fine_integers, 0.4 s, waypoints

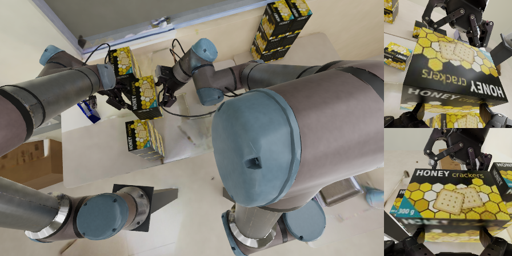R 442 171 478, -9 64 -76, 98 18 3, 88. L 417 274 475, -21 -66 -72, -90 -16 40, 88. Camera 83 1 1175, 29 4 -96, -1 -100 -4
44232,17059,47844,-16185,-19697,-6332,8760,41709,27404,47538,19463,-14106,3048,8760

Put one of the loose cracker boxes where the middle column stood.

44407,21178,49071,-15940,-19769,-6344,8760,42224,30327,48959,19451,-13929,3334,8760
